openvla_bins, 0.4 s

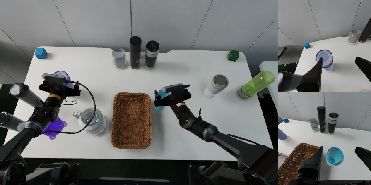R 129 -7 796, -25 -51 82, 96 -21 16, 97. L -339 -52 788, -3 -58 81, 97 18 17, 97. Camera 923, 2 -42 -91

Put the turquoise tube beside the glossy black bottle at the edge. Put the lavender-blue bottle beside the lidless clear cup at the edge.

132 159 133 122 132 126 255 103 154 137 137 140 112 255
